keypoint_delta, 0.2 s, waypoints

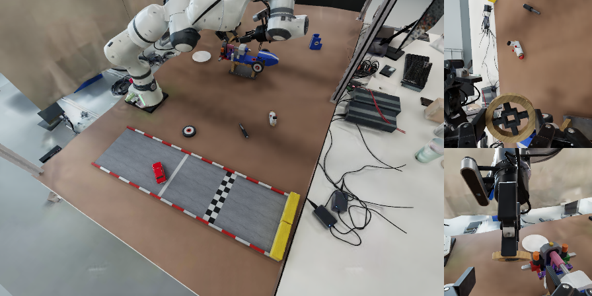R 91 557 1082, -72 41 56, 63 5 77, 88. L 47 580 1112, 61 58 -54, -47 81 34, 63. Camera 869, -1 83 56, 100 2 0

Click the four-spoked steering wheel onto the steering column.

R499501502503500504498499497 L500500500518468487481532513
